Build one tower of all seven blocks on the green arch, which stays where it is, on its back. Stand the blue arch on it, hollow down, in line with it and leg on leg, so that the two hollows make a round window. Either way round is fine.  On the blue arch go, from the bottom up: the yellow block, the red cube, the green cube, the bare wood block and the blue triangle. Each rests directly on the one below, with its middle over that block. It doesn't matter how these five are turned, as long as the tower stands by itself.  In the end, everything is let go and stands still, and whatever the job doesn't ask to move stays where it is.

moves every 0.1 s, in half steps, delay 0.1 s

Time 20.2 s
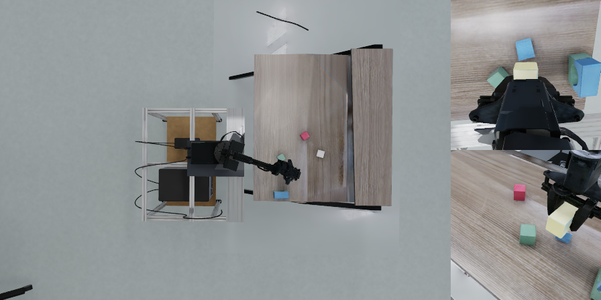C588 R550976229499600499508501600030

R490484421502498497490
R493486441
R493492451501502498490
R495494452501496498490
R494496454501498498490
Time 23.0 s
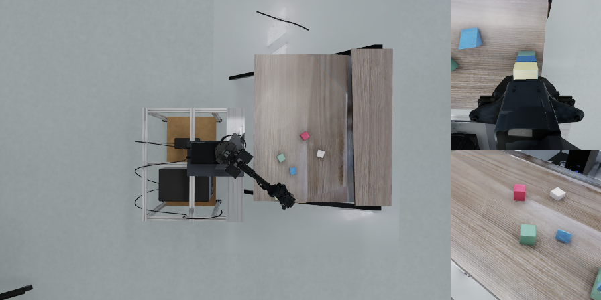C588 R546977205501600500497500600030

R495514504
R497512505
R498508503
R498506503
R498506503502498501515
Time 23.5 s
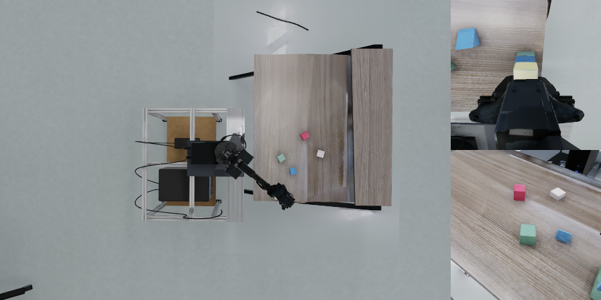C588 R545979204501600500498500600030

R498504503502498501515
R498504503502498501512
R498504503
hold
hold
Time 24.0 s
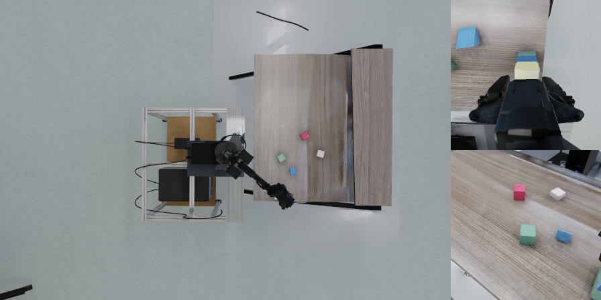C588 R545979205501600500497500600043

hold
R502474501500500500508
R502446501500500500508
R506436512500492500500
R513432519498484496500
R519452543498478499500
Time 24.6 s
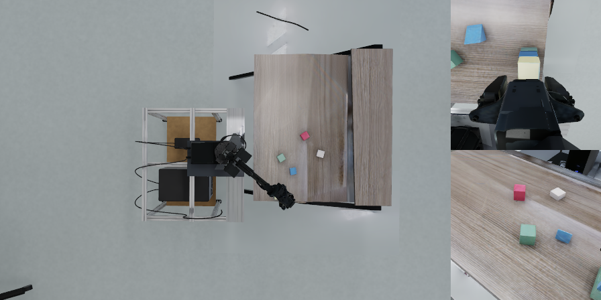C588 R545973206499600502495498600051

R528472564498478499500
R520484554500484500500
R519496553500486500500
R522506562499488502500
R528510574499484502500
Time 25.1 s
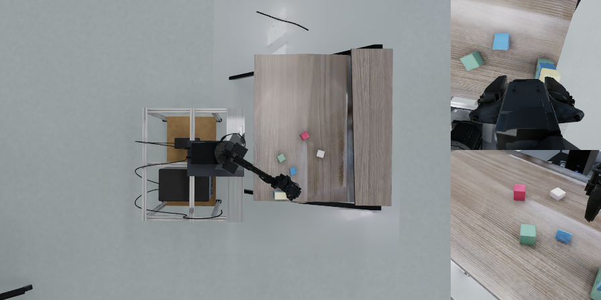C588 R551968216501600501480499598051

R518508554499488502500
R519508553498488499500
R525512562498486499500
R528516571500484500500
R520512554500488500500
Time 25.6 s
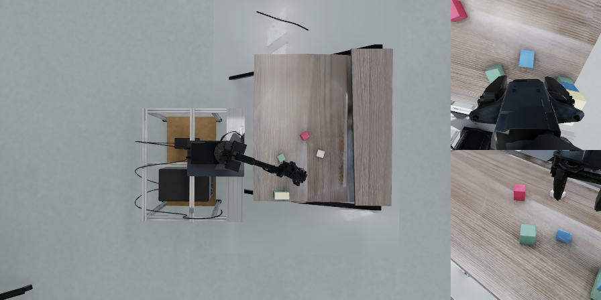C588 R556970231502600501471500596051

R520512551499488502500
R526514560497488500500
R528518571497484500500
R520512554498486499500
R520510551498488499500
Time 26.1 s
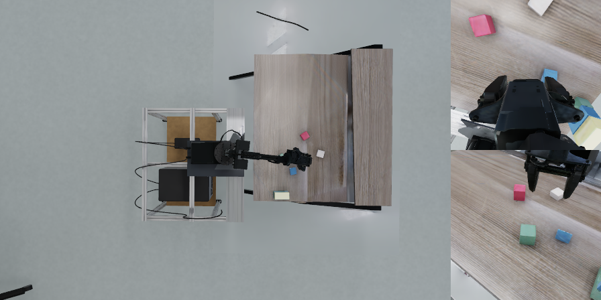C588 R561975245500600502461498592051

R526512560498488499500
R530516571498484499500
R520512551497488500500
R517512544497488500500
R520514541498490499500
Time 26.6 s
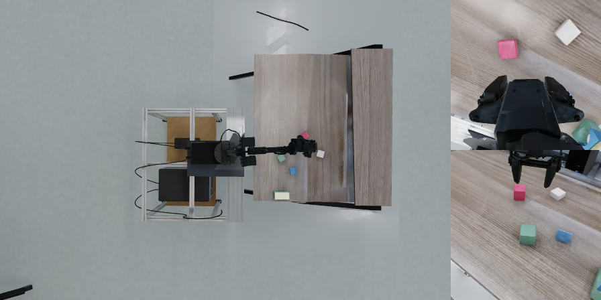C588 R566978257500600502453498588051

R517516542498490499500
R512514535497490500500
R512508528497492498500
R510504517
R507506510498496499500
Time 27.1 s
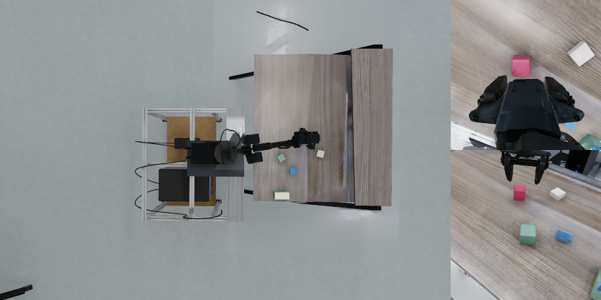C588 R569981265500600501447498585051

R507508507498496499500
R507510510498494499500
R507510510498494499500
R507510510498494499500
R504510508498494499500
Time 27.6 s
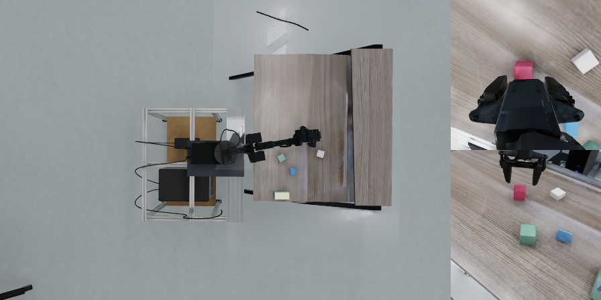C588 R570984267499600501445499584051

R503504507
R502500504
hold
hold
hold
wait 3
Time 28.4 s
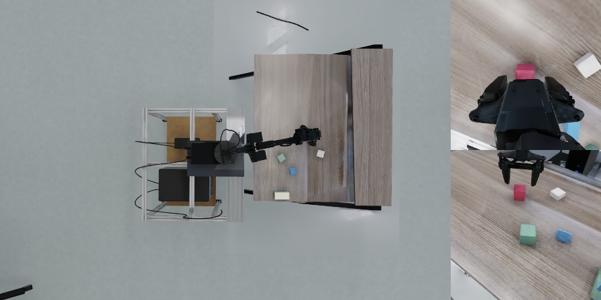C588 R571985267500600501444499583051

hold
hold
R493510500499502502500
R486522500498504503500
R487530501
R492532501
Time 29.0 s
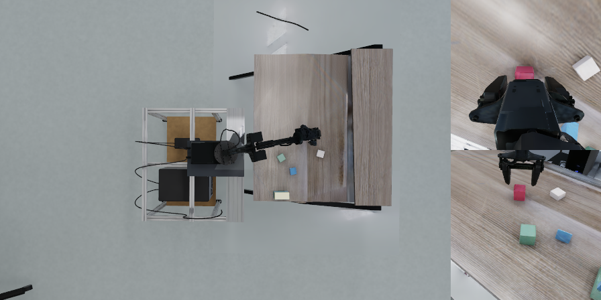C588 R571986268502600501443500582051

R494528501
R494524498
R494520498
R494514498
R496514499
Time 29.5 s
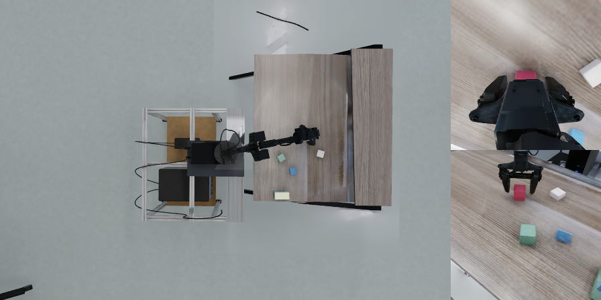C588 R571991268501600500443500582051

R496516499
R496518499
R494514498500500503462
R494506498500500503462
R494502501500502503476
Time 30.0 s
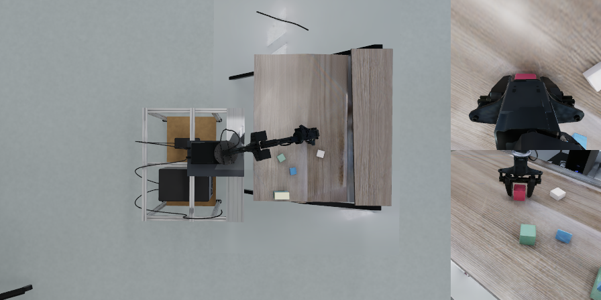C588 R571994268501600500443500582033

R494502501500504503485
R496502499500502500485
R496502499500502500485
R496502499
hold
hold
